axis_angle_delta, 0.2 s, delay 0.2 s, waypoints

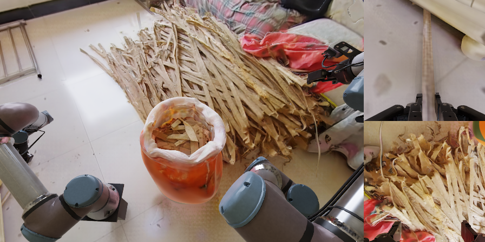R 379 -442 745, 51 1 -86, -4 100 -1, 88. L 233 1039 29, -59 7 -80, 13 99 0, 21. Camera -150 50 1265, 53 0 -85, 5 -100 2

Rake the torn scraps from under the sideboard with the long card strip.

left position: -0.9 0.4 0.0; rotation: 0.15 0.18 0.97 0.4; gripper: 0.0
